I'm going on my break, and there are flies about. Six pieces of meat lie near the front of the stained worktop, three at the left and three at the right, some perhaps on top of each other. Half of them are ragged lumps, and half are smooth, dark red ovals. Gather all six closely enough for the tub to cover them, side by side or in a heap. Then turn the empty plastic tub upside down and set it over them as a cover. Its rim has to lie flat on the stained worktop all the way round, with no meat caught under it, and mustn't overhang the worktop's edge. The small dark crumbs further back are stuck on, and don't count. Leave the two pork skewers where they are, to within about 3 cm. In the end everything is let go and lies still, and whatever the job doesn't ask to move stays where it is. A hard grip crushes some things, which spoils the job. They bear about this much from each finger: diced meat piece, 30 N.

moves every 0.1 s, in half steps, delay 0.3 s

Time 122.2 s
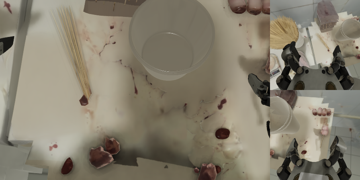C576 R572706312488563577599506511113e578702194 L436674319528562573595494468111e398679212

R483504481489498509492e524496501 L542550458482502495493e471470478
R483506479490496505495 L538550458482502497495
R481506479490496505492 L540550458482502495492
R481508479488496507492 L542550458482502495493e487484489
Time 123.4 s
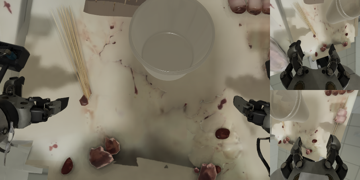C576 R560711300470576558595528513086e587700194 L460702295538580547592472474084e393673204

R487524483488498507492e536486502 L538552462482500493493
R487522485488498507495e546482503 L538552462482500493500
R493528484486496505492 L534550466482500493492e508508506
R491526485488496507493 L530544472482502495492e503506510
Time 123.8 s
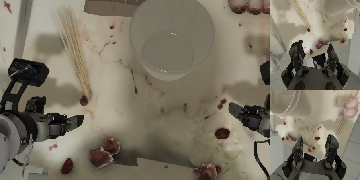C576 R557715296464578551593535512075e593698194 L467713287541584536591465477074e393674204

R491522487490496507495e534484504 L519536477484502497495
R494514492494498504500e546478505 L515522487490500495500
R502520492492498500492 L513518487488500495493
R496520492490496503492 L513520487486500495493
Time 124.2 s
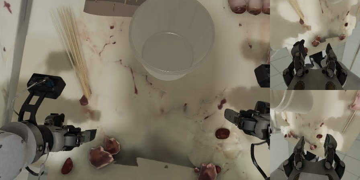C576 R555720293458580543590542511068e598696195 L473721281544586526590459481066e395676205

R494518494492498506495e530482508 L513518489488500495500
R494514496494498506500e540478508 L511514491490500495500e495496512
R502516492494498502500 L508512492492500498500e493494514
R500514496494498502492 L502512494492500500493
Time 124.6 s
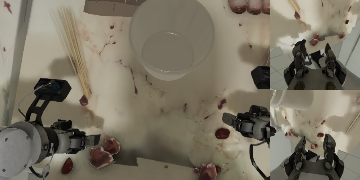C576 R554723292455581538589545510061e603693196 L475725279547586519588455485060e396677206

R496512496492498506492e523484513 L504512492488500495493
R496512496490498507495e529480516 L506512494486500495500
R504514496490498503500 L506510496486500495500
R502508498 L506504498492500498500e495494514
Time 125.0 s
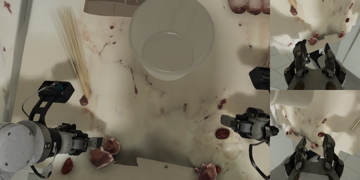C576 R553726291451581533587549509054e608691197 L476727277549586513587452488054e396677208

Le491490510
hold
hold
hold
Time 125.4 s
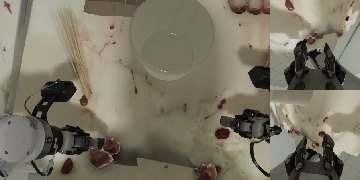C576 R553727291450582529586550508054e610689199 L477728277550586508586450491053e397678210

R500528498 L500528494
R500554498500498500500 L503556490498498500500
R500570494 L503570484
R500570494496498500500e500500498 L505568484496496500500
R496554494e502500502 L507552490
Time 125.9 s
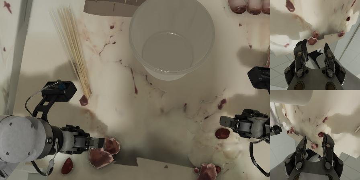C576 R553732291450581529586550509054e610689199 L477733277550586509586450491053e397678209

R494538498 L510538493
R464516498 L534518496
R436504494 L558506493
R420496494 L564498494
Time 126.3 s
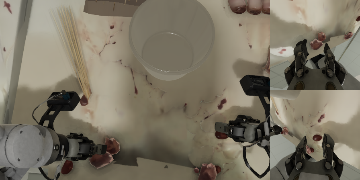C576 R553743290449582527586550509054e608690198 L478744275550586508587450494053e401681208

R422498492 L556498493
R422498492 L548500495
R422498492 L548500495
R420498490 L548500495
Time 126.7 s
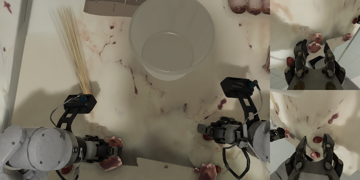C576 R540744289450582528586550508054e603693200 L489745274550586508587450494053e406685210

R420498490 L548498497
R420498490 L538500496
R420498490 L530500498
R422500492 L524500497
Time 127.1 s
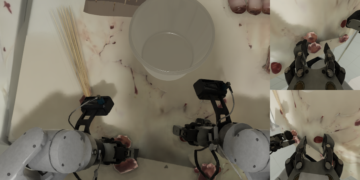C576 R525744287450582528586550509054e597697202 L498745273550586508587450494053e411688212

R442500493 L504472500
R464500494 L484444501
R476502497 L471430508
R496474500e492502500 L462458502502494498500
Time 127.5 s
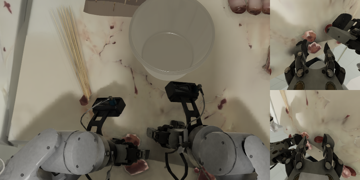C576 R511744286449582527586550509054e590699205 L502743272550586507587450494053e412689213

R518446501e510496505 L454486497500486500500
R530428510 L449502487496484500500
R544456492498508500507 L449500487498482500500e485490439
R558482473492516502507 L443500487498482500500e488488435
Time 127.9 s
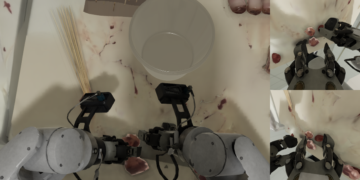C576 R510739285449582526586550509054e589699205 L495735272550586510587450498053e408686211

R554500463488516501505 L453500485496484498500
R556500463488516499509 L451500489496482500500
R560498459488516501509 L447500489496482500500
R556498463490514501506 L449500489498484500500
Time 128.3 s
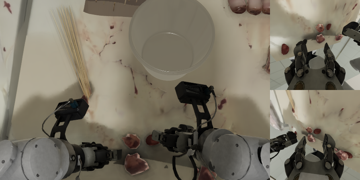C576 R520733281451583527586551500060e594697201 L484734270549586514586449509053e404683200

R556500463488516499509 L449502487498484500500
R554498463488516501508 L451500487496484500500
R550498465490514501505 L453500489496484502500e509488452
R533500478494510500500e524482473 L470500494500490502500e512496467
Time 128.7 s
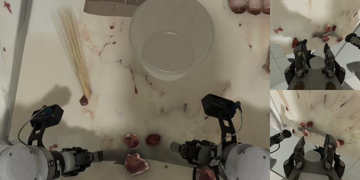C576 R531733273453585525585551486071e600695192 L475734268548586518584449521053e402680191

R542478472490514499509e529476476 L460478490498486498500
R560458463486520499509 L437458487496478498500
R541470476492512500506 L454472491498484500500
R514492493 L484492495
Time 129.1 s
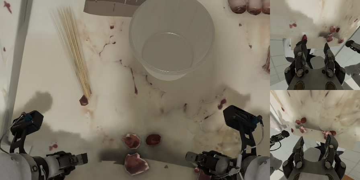C576 R539731267454586522582551474078e604691185 L467733266546586521581450530053e402677183

hold
hold
hold
hold
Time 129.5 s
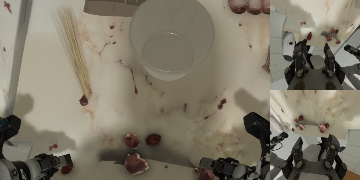C576 R544727264455587522581550468083e607688182 L461730265544587523579450536053e402674178

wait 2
R500522502500496500500 L512496501500514500515
R498548504500490500500 L524492501500526500515
R496562502498488500500 L522506503500530502524
R496560502498488502500 L516520503500530502516
R494544502500492502500 L508548502500516502509
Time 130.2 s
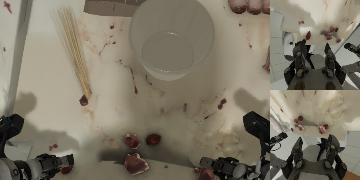C576 R544732265455587521582550471083e606689182 L463728265547586519582450528066e400674181

R492532502e502500506 L502568502
R492520502e504500506 L502562496
R470512506 L504540498
R441504517 L506526502
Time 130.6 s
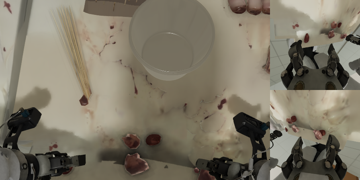C576 R543741265453586518583551476083e605690183 L465736265548587514585450517082e399675187

R453498513 L504514502
R453498515 L514504503
R441502519 L526502505
R423498520 L532500508
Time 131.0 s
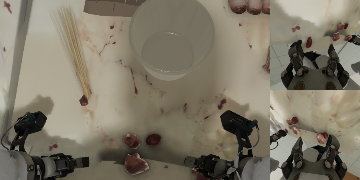C576 R536742267453586517583550476083e602693187 L466742265548587513585450518082e401678188

R425498522 L532500508
R425498522 L532500508
R425498522e436524533 L532502506
R439496519e441520523 L538502508
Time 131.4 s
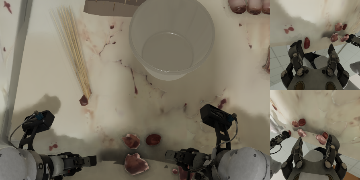C576 R524742271453587517583550475083e595697194 L472742266548587513585450518082e403680190

R449496511 L543502510
R486470503 L542500508
R514444495 L534500506
R528432498 L530502506
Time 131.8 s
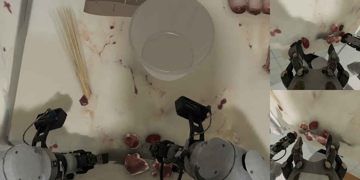C576 R512742274453587518583550476083e588700199 L479742268548587514585450518082e406683193

R526458503 L538502508
R518480509 L544502508e537524514
R514492507 L548500509e541526512
R514490505 L548500509
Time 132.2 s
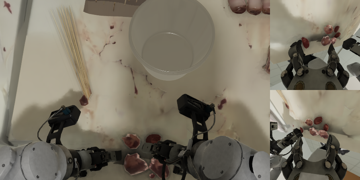C576 R515732273452586517583550476083e590699202 L486742269548587514585450518082e410687197

R514490505 L548502509
R514490507 L548502509
R514490507 L542500508
R514490505 L536500508e538516508
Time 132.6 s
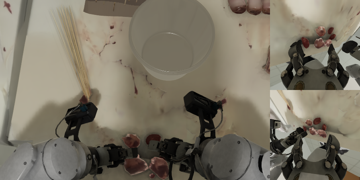C576 R518730274453586517583550476083e593698203 L495742271548587514585450518082e417691200

R510492505 L508474502e516506499
R508492504 L486448497
R508494504 L472444500
R506496502 L480462501
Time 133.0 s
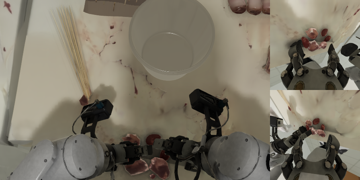C576 R520728274453586517583550476083e595698203 L502740272548587512585450518082e421693203

R506496502 L478474507
R504496502 L475478511
R504496502 L475482515
R502496502 L481486511
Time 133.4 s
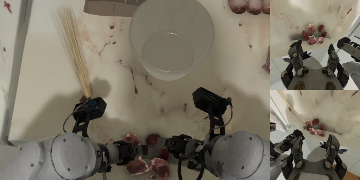C576 R521727275453586517583550476083e595697204 L498732271548587513585450518082e418692204

R502496502 L483490509
R502498502 L486490507
R502498502 L488492507
R502498502 L488492507
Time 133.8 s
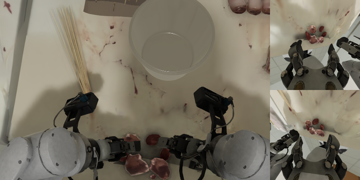C576 R522727275453586517583550476083e596697204 L494729273548587513585450518082e416691205

R502498502 L488492505e479490511
R502498500 L490492505e477488513
L492496504
hold
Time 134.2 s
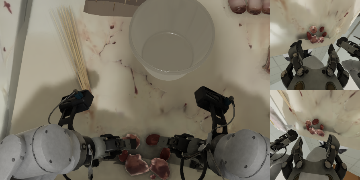C576 R522726275453586518583550476083e596697204 L492727274549586513585450518082e414690205

hold
hold
R526486507514498497500 L481488513516502501500
R547472515530496494500 L465472526532506502500
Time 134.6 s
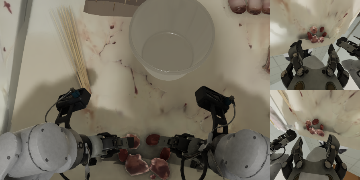C576 R522726275453586518583550476083e597696202 L491726275548587513585450518082e411688205

R561480523536496494493 L462482538536506502494
R561494525534496494493 L465496548534504502494
R560506531532496494492 L471508552532504502492
R556508533532496494495 L477514557534504504495
R556514539532496494494 L483518557534504504494
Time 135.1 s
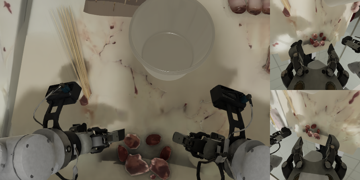C576 R533722281455581537586551492078e601694194 L485722283549581533586448500077e409687200

R552518541532496494500 L487518557534504502500
R550522547532496494494 L491520558534504502494
R543522548532496494495 L493522558534504504500
R539524552532496494493 L501524556532506504494
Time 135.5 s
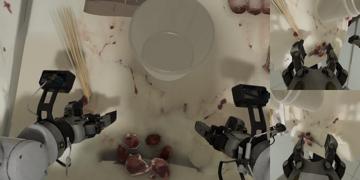C576 R544722290456570556588547509071e603692185 L482724296550570551586452482070e409686197

R535524554534496494495 L505520558534506502500
R531524560534496494494 L507518558534506502494
R525522561532496494500 L507520556532506502500
R512520565532496494493 L511518559534506502494
